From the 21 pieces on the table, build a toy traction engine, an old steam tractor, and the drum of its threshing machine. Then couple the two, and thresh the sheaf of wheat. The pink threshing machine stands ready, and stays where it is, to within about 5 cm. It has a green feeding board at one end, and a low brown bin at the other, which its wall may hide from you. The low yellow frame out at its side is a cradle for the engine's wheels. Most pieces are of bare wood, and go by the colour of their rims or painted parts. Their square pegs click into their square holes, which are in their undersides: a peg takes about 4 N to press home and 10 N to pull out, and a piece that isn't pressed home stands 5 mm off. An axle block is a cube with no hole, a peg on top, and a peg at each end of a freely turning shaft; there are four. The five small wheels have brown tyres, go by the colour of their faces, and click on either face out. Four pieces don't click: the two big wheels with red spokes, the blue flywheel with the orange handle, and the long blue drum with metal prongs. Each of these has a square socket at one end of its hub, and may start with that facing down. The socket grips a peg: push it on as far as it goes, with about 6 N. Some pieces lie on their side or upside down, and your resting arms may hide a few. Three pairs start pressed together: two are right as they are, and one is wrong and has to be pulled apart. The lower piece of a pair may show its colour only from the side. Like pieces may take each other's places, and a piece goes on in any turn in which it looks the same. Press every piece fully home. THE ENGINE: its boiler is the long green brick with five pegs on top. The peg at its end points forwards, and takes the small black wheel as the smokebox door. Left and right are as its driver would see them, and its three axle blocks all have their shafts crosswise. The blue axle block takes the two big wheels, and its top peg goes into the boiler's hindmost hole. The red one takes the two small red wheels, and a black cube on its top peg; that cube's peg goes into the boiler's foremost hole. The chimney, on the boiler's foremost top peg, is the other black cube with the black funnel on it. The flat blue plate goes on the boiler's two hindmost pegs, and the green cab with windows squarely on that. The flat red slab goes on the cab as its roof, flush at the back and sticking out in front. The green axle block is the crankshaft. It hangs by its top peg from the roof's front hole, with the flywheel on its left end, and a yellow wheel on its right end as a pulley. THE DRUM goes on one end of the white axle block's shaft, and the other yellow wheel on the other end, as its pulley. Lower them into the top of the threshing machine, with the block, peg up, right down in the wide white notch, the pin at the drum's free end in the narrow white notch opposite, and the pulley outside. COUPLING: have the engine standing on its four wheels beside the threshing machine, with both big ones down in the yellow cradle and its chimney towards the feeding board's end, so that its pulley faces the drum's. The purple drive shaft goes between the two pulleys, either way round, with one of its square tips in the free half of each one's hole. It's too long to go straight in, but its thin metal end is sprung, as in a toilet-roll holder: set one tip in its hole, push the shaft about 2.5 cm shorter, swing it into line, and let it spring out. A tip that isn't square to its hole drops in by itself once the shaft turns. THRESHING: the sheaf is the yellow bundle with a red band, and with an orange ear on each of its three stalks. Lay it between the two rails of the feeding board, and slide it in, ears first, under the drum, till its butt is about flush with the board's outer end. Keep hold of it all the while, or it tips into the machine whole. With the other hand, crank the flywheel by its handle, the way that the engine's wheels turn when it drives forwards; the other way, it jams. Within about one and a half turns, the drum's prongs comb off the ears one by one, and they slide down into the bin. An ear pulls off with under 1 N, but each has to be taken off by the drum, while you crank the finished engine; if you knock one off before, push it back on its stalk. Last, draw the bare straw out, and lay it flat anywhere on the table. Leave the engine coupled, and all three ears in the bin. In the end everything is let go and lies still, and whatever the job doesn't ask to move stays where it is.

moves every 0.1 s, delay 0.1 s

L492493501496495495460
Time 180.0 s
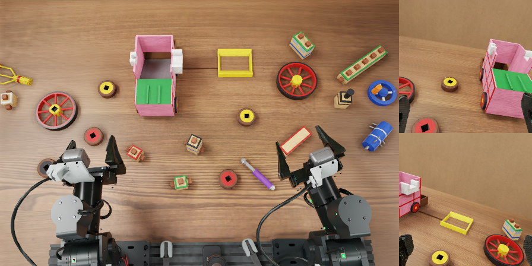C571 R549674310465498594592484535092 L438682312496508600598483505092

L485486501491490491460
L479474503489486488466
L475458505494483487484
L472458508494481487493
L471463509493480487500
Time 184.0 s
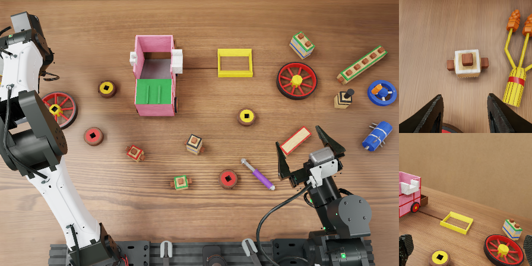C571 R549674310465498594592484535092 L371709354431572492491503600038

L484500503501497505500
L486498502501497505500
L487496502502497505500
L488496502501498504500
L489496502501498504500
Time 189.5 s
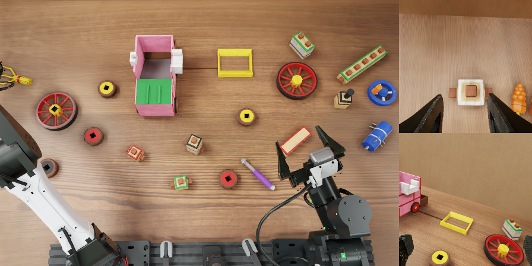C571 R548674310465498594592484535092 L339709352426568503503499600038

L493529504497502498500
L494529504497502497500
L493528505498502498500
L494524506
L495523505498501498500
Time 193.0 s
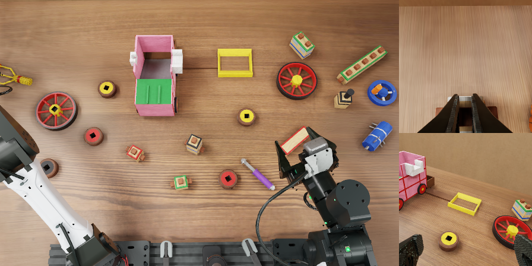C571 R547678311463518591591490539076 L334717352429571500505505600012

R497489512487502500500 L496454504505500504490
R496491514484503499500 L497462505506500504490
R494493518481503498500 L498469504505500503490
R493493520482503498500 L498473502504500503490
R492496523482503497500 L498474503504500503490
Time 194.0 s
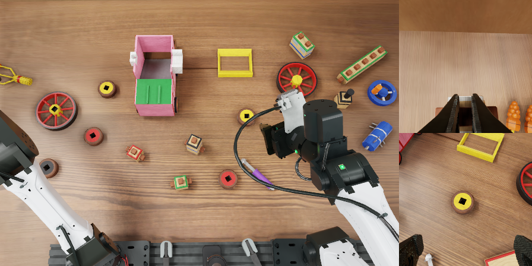C571 R540687322469573562592505540076 L333704354427568503505500600012

R487516527483503492500 L501505499
R486520526483503491500 L501505499
R486524524485502491500 L501505499
R487525522487502492500 L501505499
R490520518490502493500 L501505499
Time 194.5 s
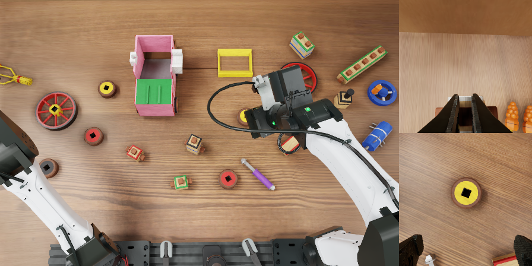C571 R534700330479591536592506538076 L333704354427568503505500600012

R492516516494502495500 L501505499
R493513515498502496500 L501505499
R494512513499501497500 L501504499
R495510512500501497500 L501504499
R495506513 L501504499
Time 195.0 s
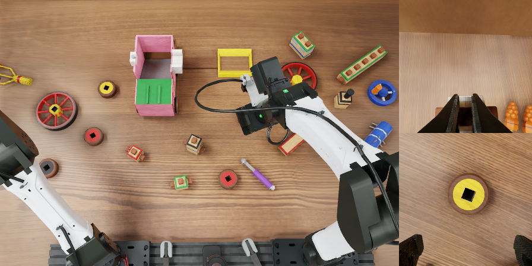C571 R532709332485596525593505537076 L333704354427568503505500600012

R495503513502501498500 L501504499
R495503513 L501504499
R495503512501501498500 L501504499
R495504512 L501504499
R495503512 L500503500
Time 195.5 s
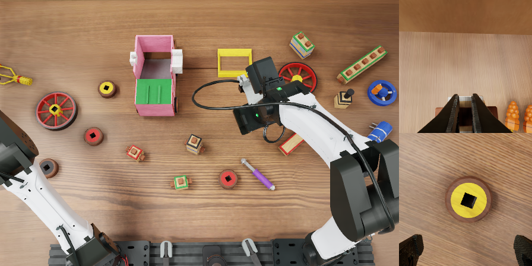C571 R532713333487597522593504537076 L333704353427569503505501600012

R496501510 L500502500
R496498510
R496497509
R497497509
R497497509
R497497509
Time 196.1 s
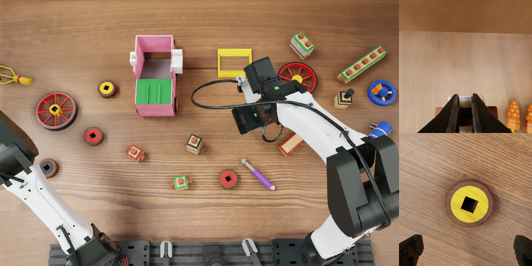C571 R531715334487597522593504537076 L333704353427569503505501600012

R497497507
R498497505
R499498503
hold
hold
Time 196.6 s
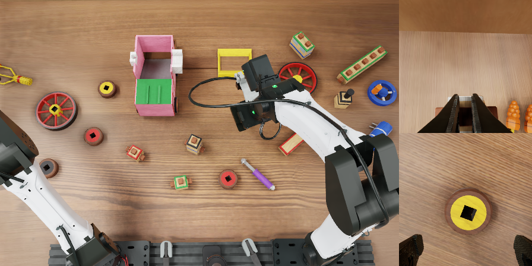C571 R531714336488596524593502536076 L333704353427569503505501600012

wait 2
R499509503499502500500
R498518505499504500500
R499517503499504500500
R500517500498505499500
R500516500499505499500
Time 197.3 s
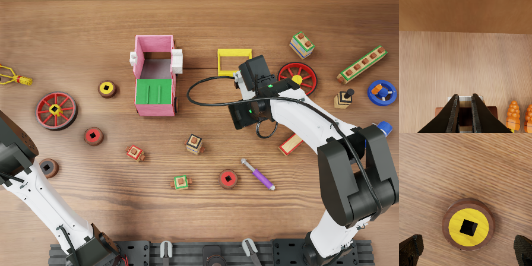C571 R530718338488596525594503533076 L333704353427569503505501600012

R501517499498505499500
R502516498498504499500
R503515497498502499500
R503514497
R503513495
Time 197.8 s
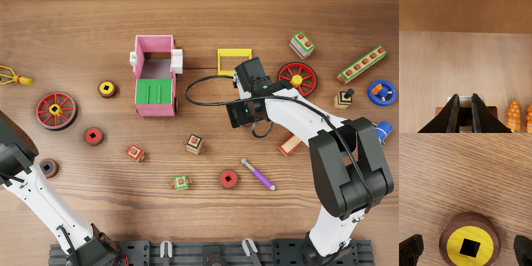C571 R529722341490596526596502529076 L333705353427569503505501600012

R503513494
R503514495
R504515494
R504512493497501499500
R505509492
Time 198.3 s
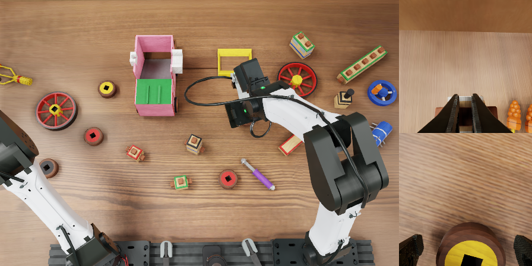C571 R528725342490596527596502529076 L333705353427569503505501600012

R505508491
R504507492
R505507491
R505507491
R505507491
R504505494
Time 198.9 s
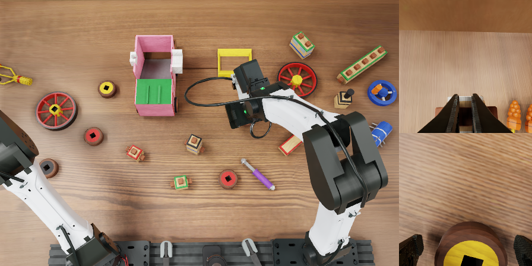C571 R529726341490596526596502529076 L333705353427569503505501600012

R502503497
R501502498
R501501499
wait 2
R501501499500500500460
R501501499500500500460
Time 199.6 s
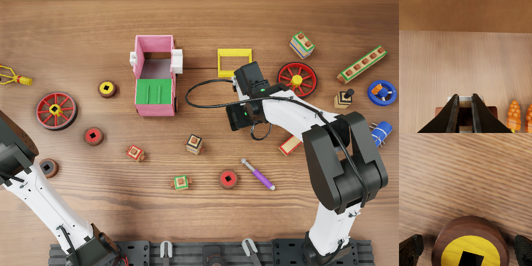C571 R529727340490596525596502528065 L333705353427569503505501600012

R501501499500500500460
R501501499500500500460
R501501499500500500460
R501501499500500500460
hold
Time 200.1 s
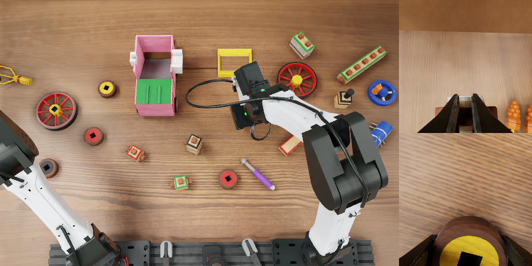C571 R529727340490596525596502528051 L333705353427569503505501600012

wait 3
L511491504501501501490
L522481509502502502490
L531473511503502502490
L529471508503501503490
L528463505505500504490
L529459502506500505490
L533458501505500505490
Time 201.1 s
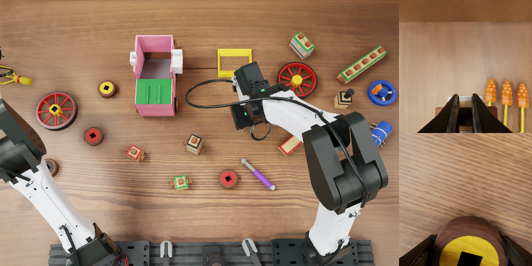C571 R529727340490596525596502528051 L343700359428568508510499600012

L527465500504500505490
L528467500505500505490
L530470497505499504490
L534466499506500505490
L528469499505500504490
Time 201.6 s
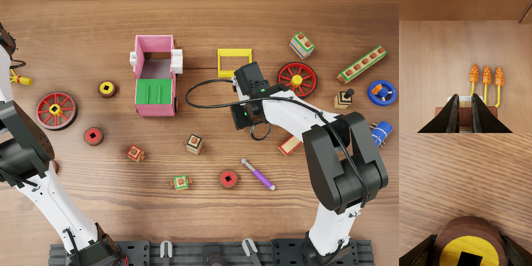C571 R529727340490596525596502528051 L355691363426566513513495599013

L530469498506500504490
L532470495506499504490
L536469494506500505490
L529472495506500504490
L529473494506500504490
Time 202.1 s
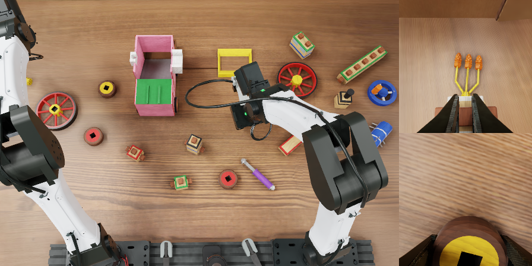C571 R529727340490596525596502528051 L369683366425562521518489598013

L532474493507500504490
L536473493508500504490
L530475494507500504490
L529475493508500504490
L531477491508500504490
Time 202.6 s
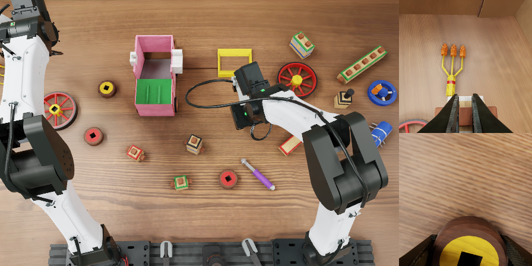C571 R529727340490596525596502528051 L382676368424559528523484596013

L537477490509501504490
L530479492508501503490
L529480490508501503490
L532481489509501502490
L537481487510501502490
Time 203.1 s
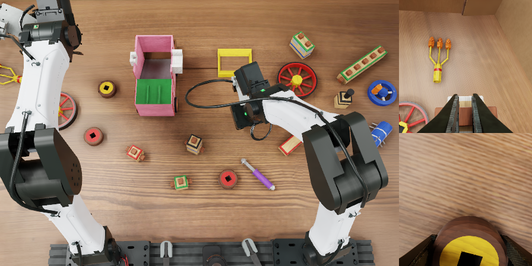C571 R529727340490596525596502528051 L396671369425555536528477593013

L530482490509501502490
L529484488509501502490
L531487487510501502490
L536487485510501501490
L529488487509501501490
